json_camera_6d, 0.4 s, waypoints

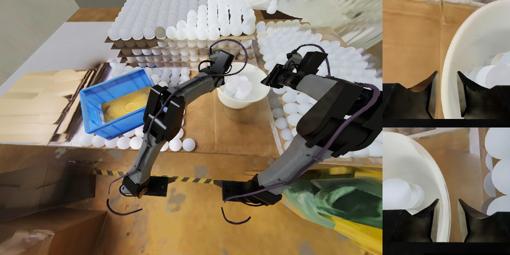R 428 -263 615, -6 -55 83, 97 15 18, 31. L 145 -272 626, 17 -53 83, 97 -6 -24, 30. Camera 564, -2 -40 -91
{"right": {"position": [0.428, -0.263, 0.615], "rotation": [0.222, -0.819, -0.529, 0.973, 0.150, 0.175], "gripper": 0.031}, "left": {"position": [0.145, -0.272, 0.626], "rotation": [-0.182, -0.843, -0.506, 0.968, -0.062, -0.244], "gripper": 0.030}}

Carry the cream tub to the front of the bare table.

{"right": {"position": [0.428, -0.262, 0.616], "rotation": [0.222, -0.819, -0.529, 0.973, 0.150, 0.175], "gripper": 0.013}, "left": {"position": [0.148, -0.278, 0.624], "rotation": [-0.180, -0.837, -0.518, 0.965, -0.049, -0.256], "gripper": 0.013}}
